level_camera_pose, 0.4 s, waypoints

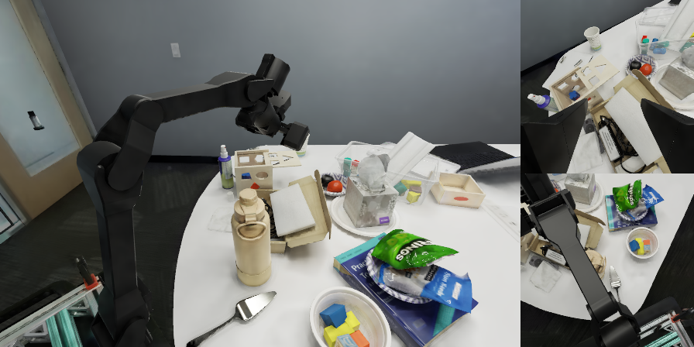R 38 259 614, 28 67 69, 83 19 -53, 62. Camera 573, -2 52 85, 100 4 0
R509565403528567569583519447062

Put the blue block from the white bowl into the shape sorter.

R522577391529580553557530424063
